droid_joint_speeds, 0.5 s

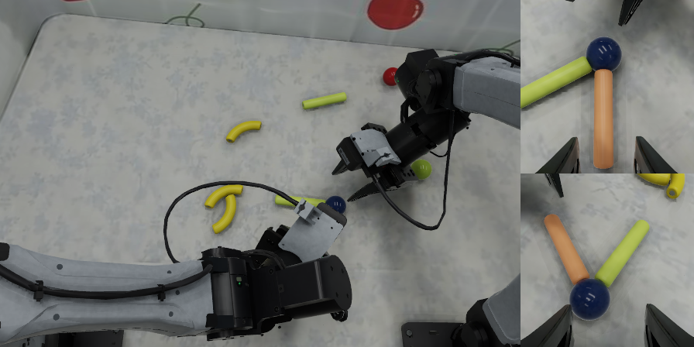R joints 13 104 63 -60 -45 -109, 238 -134 65, -29 66 -69, 90 44 4, 47. L joints -82 98 52 -10 -31 -37, 140 -68 62, 57 -41 -71, -58 -82 0, 35. Camera -20 -1 678, 41 1 -91, 1 -100 -1

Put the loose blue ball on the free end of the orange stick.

[0.30, -0.08, 0.06, -0.02, 0.32, 0.00, 0.66, -0.35, 0.00, 0.02, -0.23, -0.27, -0.43, 0.47]
